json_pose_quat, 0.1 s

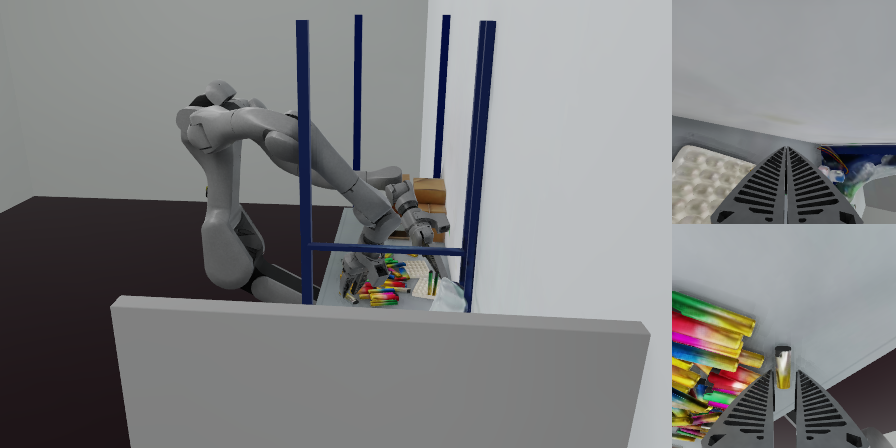R 405 -178 27, -30 40 -86, -80 -59 0, 28. L 684 -129 73, 39 -75 -53, 1 -57 82, 0. Camera 527 -1767 824, -9 93 -34, 99 10 0
{"right": {"position": [0.405, -0.178, 0.027], "rotation": [0.117, -0.862, 0.435, 0.232], "gripper": 0.028}, "left": {"position": [0.684, -0.129, 0.073], "rotation": [0.451, 0.869, 0.098, 0.175], "gripper": 0.000}}

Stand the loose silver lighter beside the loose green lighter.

{"right": {"position": [0.404, -0.175, 0.022], "rotation": [0.119, -0.863, 0.431, 0.234], "gripper": 0.030}, "left": {"rotation": [0.451, 0.870, 0.098, 0.175]}}
